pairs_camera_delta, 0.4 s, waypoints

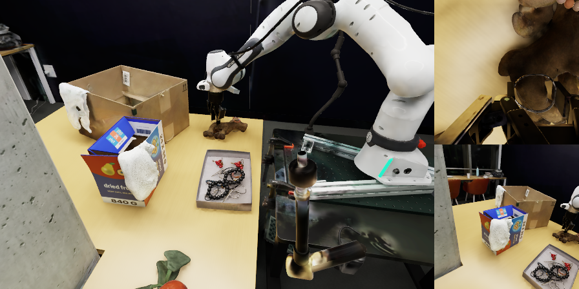R -7 -126 1263, 0 82 57, 51 49 -70, 47. Camera 683, 0 -82 -57

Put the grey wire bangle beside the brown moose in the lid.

position x=+2 y=-36 z=-30 rotation rx=-0.2 ry=+0.6 rz=-0.4 grip=-40
